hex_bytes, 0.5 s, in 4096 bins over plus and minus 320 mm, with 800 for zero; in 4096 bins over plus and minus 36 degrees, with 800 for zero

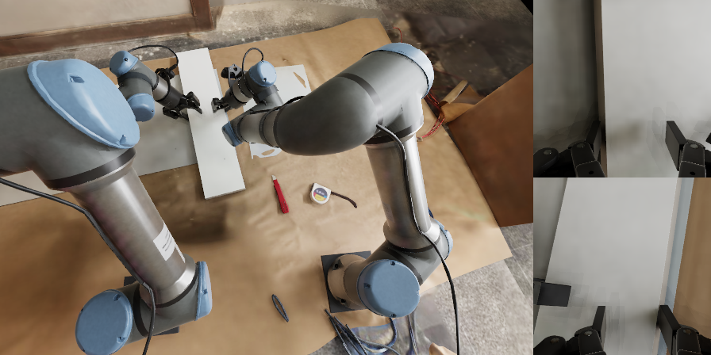R -156 773 577, -56 81 17, 78 46 42, 47. L -261 780 554, 40 91 12, 87 -42 25, 58. Camera 807, 4 94 35, 100 -4 0

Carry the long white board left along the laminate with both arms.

80B7E880280080080074E7FD81F7F88018027F9553
